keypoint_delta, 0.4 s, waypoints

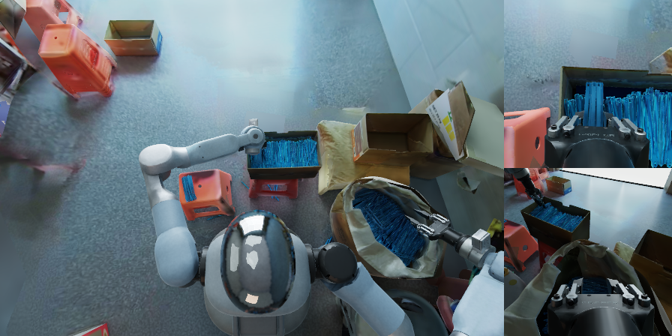R 590 978 120, -40 68 61, 83 0 55, 41. L 15 1172 471, 8 96 26, 100 -8 -1, 32. Camera 1677, -1 95 30, 100 1 0

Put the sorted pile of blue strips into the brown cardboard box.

R500500500496500497504500502 L500504500468502501532496500
